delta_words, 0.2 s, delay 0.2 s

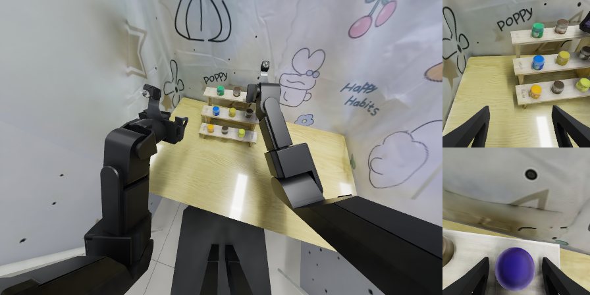R 162 376 479, 5 65 76, 100 0 -7, 52. L -137 303 272, 28 45 85, 95 1 -32, 60. Base. Camera 573, 1 88 48, 100 -1 0

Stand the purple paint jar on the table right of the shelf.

R up 2 away 1 tipaway 0 close 20 L right 0 tipaway 0 close 1
